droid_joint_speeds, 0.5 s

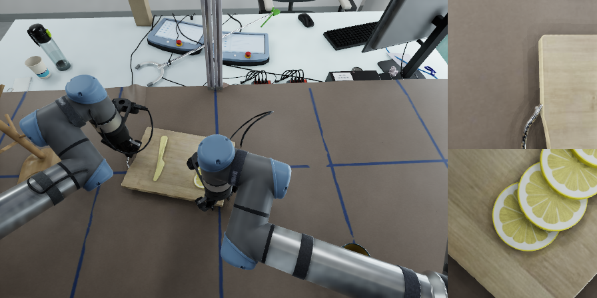R joints 30 -37 69 -83 109 38, 473 -8 28, -1 -1 -100, 50 -87 0, 54. L joints -51 -133 -61 -111 -123 -35, 656 295 35, 0 0 -100, -26 -96 0, 7. Camera 230 -11 759, 51 -2 -86, -5 -100 0

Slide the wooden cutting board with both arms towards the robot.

[-0.02, -0.13, 0.17, -0.02, -0.01, -0.03, 0.82, 0.06, 0.06, -0.15, 0.05, 0.03, -0.11, 1.00]
